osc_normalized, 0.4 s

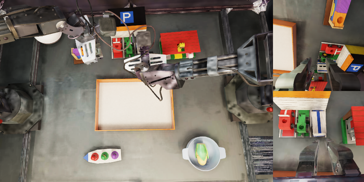R 188 -49 57, 65 1 -76, 7 -100 5, 14. L 183 117 134, 8 -30 -95, 98 18 2, 31. Camera -108 -17 725, 22 1 -98, -4 -100 -2

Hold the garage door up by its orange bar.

[-0.012, 0.012, -0.059, 0.059, -0.009, -0.042, 0.60, 0.149, -0.018, 0.005, 0.021, 0.008, -0.056, 0.01]
